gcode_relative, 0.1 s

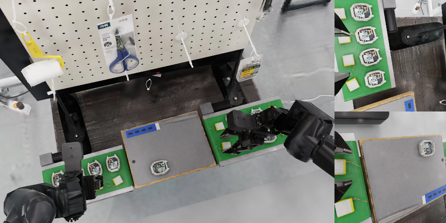R 477 -215 140, 9 56 -82, 99 -15 0, 40. L 459 219 171, 42 -6 -91, -14 -99 0, 56. Camera 161 56 1198, 40 -10 -91, -25 -97 0

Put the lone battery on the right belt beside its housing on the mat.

T1 G91 G1 X0.4 Y0.0 Z-0.8 A0.0 B0.0 C0.0 S35.9
T2 G91 G1 X0.0 Y0.0 Z0.0 A0.0 B0.0 C0.0 S55.9
